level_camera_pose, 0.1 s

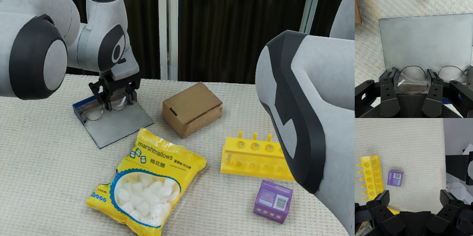R 236 651 480, 0 100 0, -20 0 -98, 85. L -153 945 882, 1 100 0, -87 0 -49, 48. Camera 973, 0 75 66, 100 0 0
R559663370500600500480500402085 L462736471501600500413500451048

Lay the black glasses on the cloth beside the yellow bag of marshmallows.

L463735468500600500413500452008
